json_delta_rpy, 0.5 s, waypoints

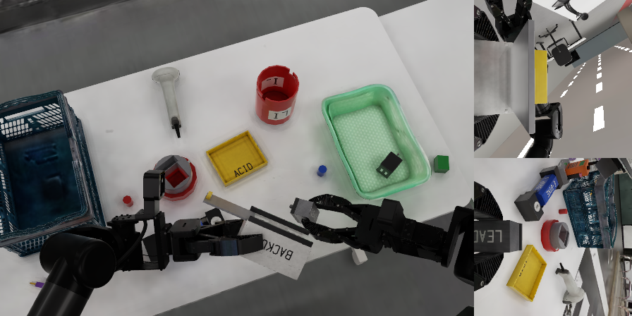R 340 -265 108, 61 69 -39, 75 -66 1, 36. L 305 -128 268, -30 -95 10, -45 23 86, 72. Camera 129 -21 1166, 34 -12 -93, -34 -94 0

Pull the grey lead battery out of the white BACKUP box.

{"right": {"position": {"x": -3.8, "y": -3.3, "z": -59.5}, "rotation": {"roll": 0.3, "pitch": 0.5, "yaw": -5.0}, "grip": 0.00}, "left": {"position": {"x": -0.2, "y": 0.0, "z": 0.1}, "rotation": {"roll": 0.1, "pitch": 0.0, "yaw": 0.0}, "grip": 0.31}}
